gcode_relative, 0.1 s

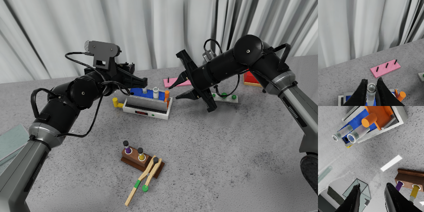R 410 -57 180, 25 62 -75, -70 -42 -58, 24. L 475 69 223, 78 -49 -38, -48 -87 14, 9. Camera 8 50 657, 60 -8 -80, -14 -99 0

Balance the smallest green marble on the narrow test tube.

T1 G91 G1 X3.7 Y-8.0 Z-6.4 A-3.2 B-1.0 C0.7 S23.4
T2 G91 G1 X7.9 Y1.2 Z-11.2 A3.0 B0.7 C-1.7 S0.0
